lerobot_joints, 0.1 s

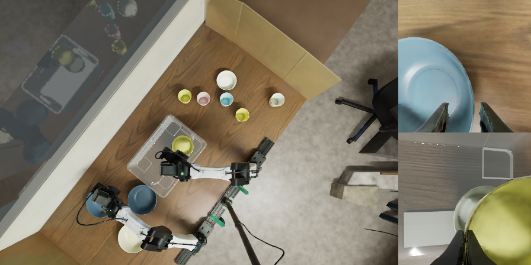R joints 37 112 95 -57 23 30, 394 -50 161, 43 -16 -89, -2 -99 17, 4. L joints 6 133 113 -37 -8 11, 572 351 103, 50 22 -84, 5 -97 -23, 29. Camera 307 -146 1443, 5 -6 -100, -79 -61 0
{"right_j1.pos": 36.6, "right_j2.pos": 111.5, "right_j3.pos": 95.4, "right_j4.pos": -56.9, "right_j5.pos": 23.1, "right_j6.pos": 30.3, "right_grip.pos": 4, "left_j1.pos": 6.1, "left_j2.pos": 133.3, "left_j3.pos": 112.9, "left_j4.pos": -36.6, "left_j5.pos": -8.5, "left_j6.pos": 10.8, "left_grip.pos": 32}

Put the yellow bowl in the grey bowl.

{"right_j1.pos": 36.9, "right_j2.pos": 115.5, "right_j3.pos": 90.1, "right_j4.pos": -51.3, "right_j5.pos": 24.4, "right_j6.pos": 30.8, "right_grip.pos": 0, "left_j1.pos": 6.3, "left_j2.pos": 134.1, "left_j3.pos": 109.8, "left_j4.pos": -34.8, "left_j5.pos": -7.7, "left_j6.pos": 11.1, "left_grip.pos": 31}
